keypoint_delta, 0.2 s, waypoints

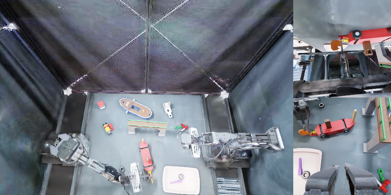R 213 1048 219, -57 82 2, 2 0 100, 9. L 33 1178 70, 71 69 13, -17 -1 99, 7. Camera 1251, 1 90 44, 100 -1 0

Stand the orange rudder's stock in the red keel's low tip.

R501500500500501500500501500 L500501502501501493498501507
